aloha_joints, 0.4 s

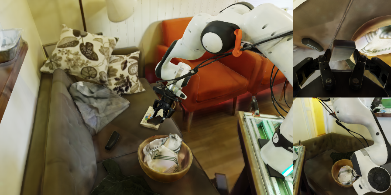R joints -25 58 -16 -100 73 126 32, 510 -273 -96, 34 50 -80, -80 59 2, 54. Camera 408 522 678, 16 -77 -61, -98 -20 0
[-0.428, 1.009, -0.274, -1.754, 1.283, 2.196, 0.556, 0.64]

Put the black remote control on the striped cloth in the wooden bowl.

[-0.425, 0.956, -0.272, -1.822, 1.273, 2.191, 0.553, 0.17]
